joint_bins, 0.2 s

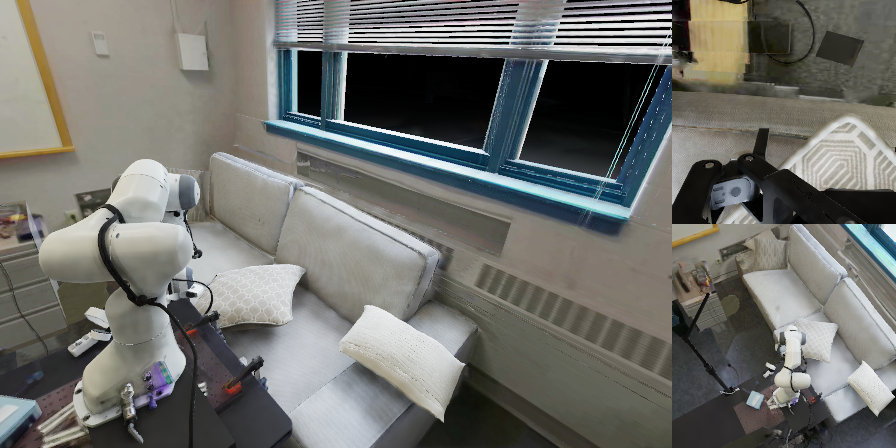R joints 60 75 3 -101 -13 162 72, 190 420 55, -12 -22 -97, -2 98 -21, 86. Camera -98 -675 1058, 65 62 -44, 71 -70 5

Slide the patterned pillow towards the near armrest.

131 113 130 115 128 124 131 255
